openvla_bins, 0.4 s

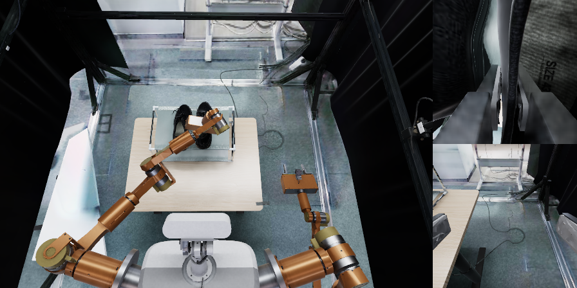R 401 119 1261, -1 -72 70, 100 -2 0, 84. L -94 -65 1242, -29 22 93, 95 16 26, 7. Camera 1414, 1 -38 -92

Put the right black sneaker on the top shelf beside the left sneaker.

128 128 128 128 128 128 254 128 130 134 128 128 128 0
